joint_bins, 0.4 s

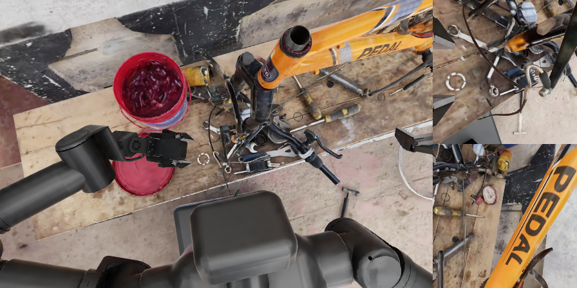R joints 70 -46 -116 -137 -90 70 34, 254 -436 336, 74 31 -60, 37 -93 -3, 107. L joints 70 113 61 -138 48 24 -38, 298 84 143, -8 -62 -78, -95 30 -14, 55. Camera 165 24 969, 16 -3 -99, -19 -98 0

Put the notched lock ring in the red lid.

128 128 128 128 128 128 128 255 145 166 90 153 157 94 185 128
